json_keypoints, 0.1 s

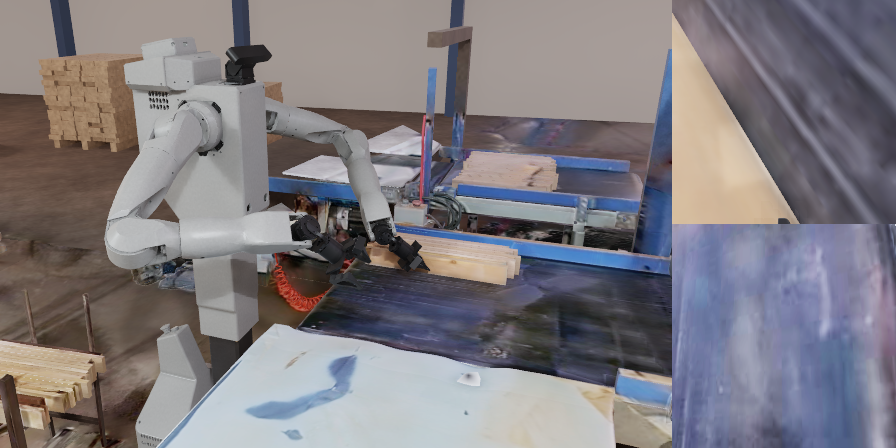R 586 -251 191, 67 37 -65, 0 -86 -50, 89. L 675 223 18, 70 32 -64, -53 -36 -77, 0. Head -10 44. Camera 1026 -1669 877, -32 88 -34, 94 34 0
{"right": {"points": [505.6, -296.3, 268.6, 585.7, -204.2, 218.7, 585.3, -298.6, 163.6]}, "left": {"points": [591.0, 185.3, 93.9, 670.1, 219.6, 9.9, 680.8, 226.7, 25.3]}, "head": [-0.178, 0.760]}

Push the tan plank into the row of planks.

{"right": {"points": [505.6, -296.3, 268.5, 585.7, -203.9, 218.8, 585.3, -298.9, 163.3]}, "left": {"points": [592.3, 190.1, 88.6, 672.3, 223.8, 5.1, 682.8, 231.0, 20.5]}, "head": [-0.178, 0.758]}
